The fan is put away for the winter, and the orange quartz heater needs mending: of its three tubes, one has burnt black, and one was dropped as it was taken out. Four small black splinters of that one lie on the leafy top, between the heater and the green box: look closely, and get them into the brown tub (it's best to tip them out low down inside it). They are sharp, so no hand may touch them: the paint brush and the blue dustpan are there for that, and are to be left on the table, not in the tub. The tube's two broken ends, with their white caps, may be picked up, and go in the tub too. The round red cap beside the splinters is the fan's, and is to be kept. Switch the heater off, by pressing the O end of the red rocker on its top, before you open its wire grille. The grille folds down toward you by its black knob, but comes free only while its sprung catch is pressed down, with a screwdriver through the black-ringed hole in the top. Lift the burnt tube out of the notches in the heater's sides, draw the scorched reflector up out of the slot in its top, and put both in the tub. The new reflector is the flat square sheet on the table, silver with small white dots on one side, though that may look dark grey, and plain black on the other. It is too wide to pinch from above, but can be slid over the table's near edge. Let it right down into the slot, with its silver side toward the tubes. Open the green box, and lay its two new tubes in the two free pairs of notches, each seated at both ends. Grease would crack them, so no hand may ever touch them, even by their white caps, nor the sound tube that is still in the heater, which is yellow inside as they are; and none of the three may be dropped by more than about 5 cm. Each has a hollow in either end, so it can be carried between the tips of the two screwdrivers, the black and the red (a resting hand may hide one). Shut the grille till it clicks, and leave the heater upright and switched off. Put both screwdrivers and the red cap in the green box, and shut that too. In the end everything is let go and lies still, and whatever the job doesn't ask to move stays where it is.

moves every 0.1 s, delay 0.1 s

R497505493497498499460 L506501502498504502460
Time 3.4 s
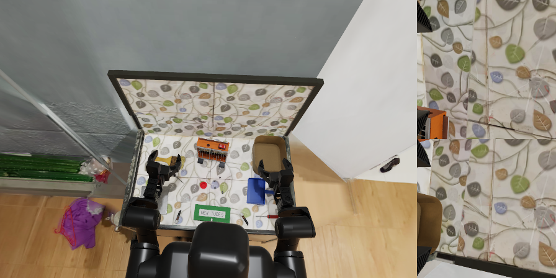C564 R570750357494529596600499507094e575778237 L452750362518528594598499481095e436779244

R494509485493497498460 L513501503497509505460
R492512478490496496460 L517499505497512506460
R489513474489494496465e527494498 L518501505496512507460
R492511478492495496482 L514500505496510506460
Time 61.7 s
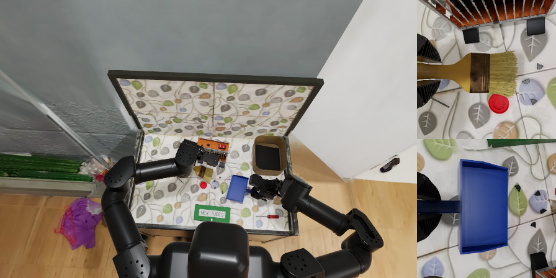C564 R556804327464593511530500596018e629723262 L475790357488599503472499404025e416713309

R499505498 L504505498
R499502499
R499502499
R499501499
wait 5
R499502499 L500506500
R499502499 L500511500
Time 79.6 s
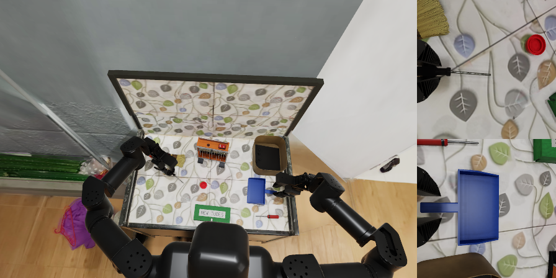C564 R581795328460591505512500599028e636709250 L447804353527594478441498420014e396725292

L501474503
L500486502
L500493502
L500497501
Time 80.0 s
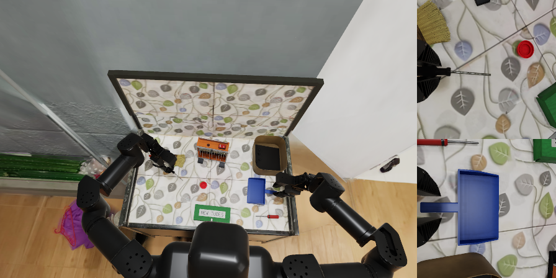C564 R581795328460591505512500599028e636709250 L447796353527594479441499420014e394722291

L500497501
L499497502
L499497502
L500497501
L501497501
L500497501
L500497502
L500497502
L500497501
L500497501
L500497501
L500497502
L500497502
R492497502504499500507 L501490504505502501490
R484494505508499501507 L503483506510503501490
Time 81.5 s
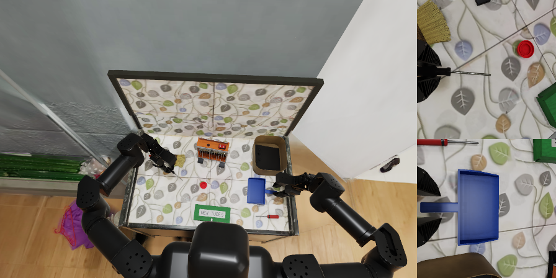C564 R581795328460591506512499599029e636709249 L447796353526594479440499420014e394721291

R470488508514497502506 L506471509518506502490
R461484510519496502500 L508464511523509503490
R450480511523495502500 L511458512526510503490
R445478512526494503500 L511458512527510503490
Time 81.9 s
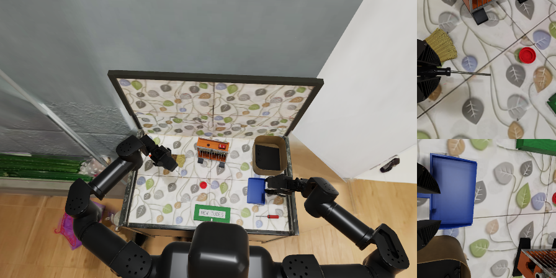C564 R568789334458587526509475596035e636709249 L450785357522597503433518428014e388717285

R440477511526493503500 L511457512527510503490
R440479509525494503500 L511457511527511504490
R440479510526493504500 L511457511527511504490
R441480509526493504500 L511458511527510503490
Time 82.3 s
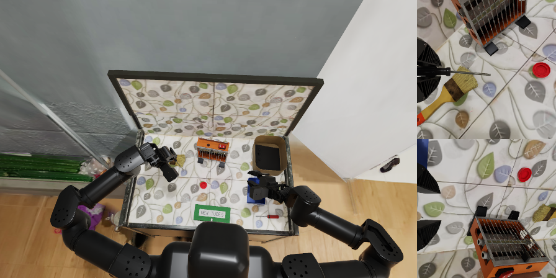C564 R545778342452568555503438579035e634713253 L454769362521590538422539451014e382712277

R442482510525494503500 L513460511526509503490
R441484511525494503500e478542529 L515462510526510504490
R450492515525494503500e476542524 L518467509525513504490
R460501518524495504500 L519473508522515503490
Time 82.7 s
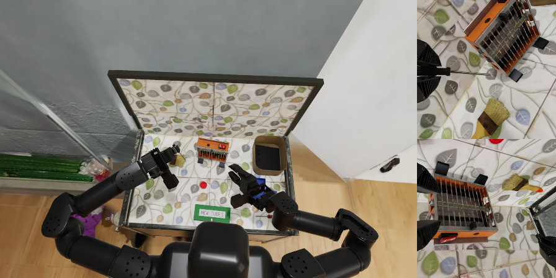C564 R521769349445540573499412547035e627726265 L460754367526571566414548481014e379710272

R467508521524495502500 L519481506517519504490
R468511521523495502500 L518485505514522505490
R477512518517497501500 L517484508515523505490
R484511514513498501500 L518484509515523505490
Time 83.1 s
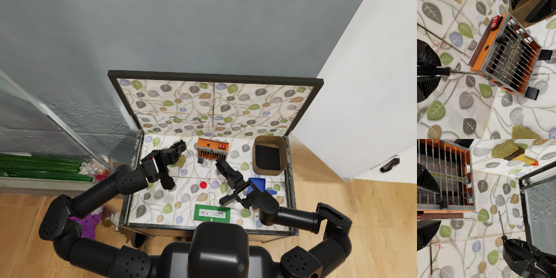C564 R507768358438510578501401513035e618737273 L469746369544554572413544521014e378709270

R492506507507499500500 L521486508514522505490e505505511
R498507501 L523486509515523505490e507507514
R500503499 L524489508515523504490
R499502498 L524490508514522505490
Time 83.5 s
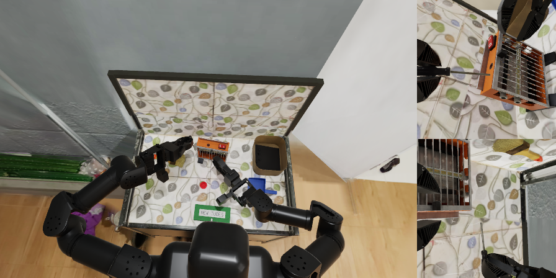C564 R505770361438503578501400505035e614741276 L478741372565542563424529559014e380711275

R499502499 L525491507514523505490
R499502499 L525489508515523504490
R499502498 L523498508512518504490
R500502498 L522504508509514503490
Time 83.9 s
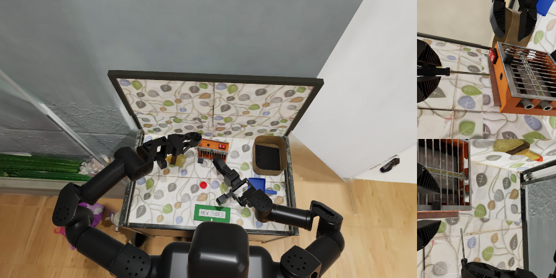C564 R505770361438503578501400505035e614741276 L489738374581536546448510585014e385712282

R500502499 L519507506506510502490
R499502499 L514509506504507501490
R500502499 L508513503502504500490
R500502499 L503516502
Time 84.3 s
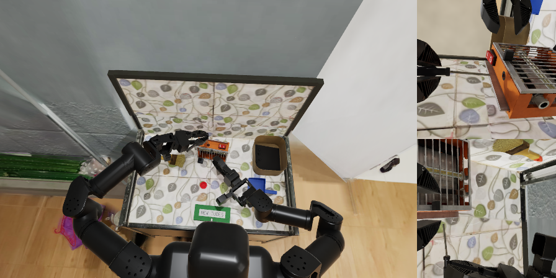C564 R505770361438503578501400505035e614741276 L496741376586534538460500592014e389714288

R500502499 L501510500
R500502499 L501503500
R500502499
R500502499
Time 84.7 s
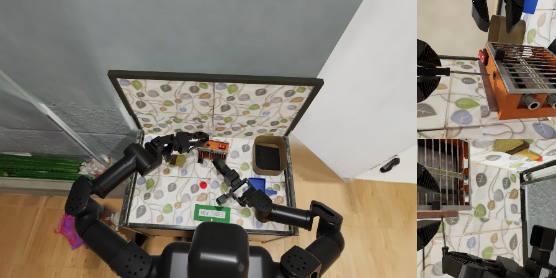C564 R504770361437503578501400505035e613741276 L496745376586534537460501592014e390716288

R500502499
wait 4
R495500508500500500494 L500501500
R491500516500500500494
R492498514 L500502499
R495497512
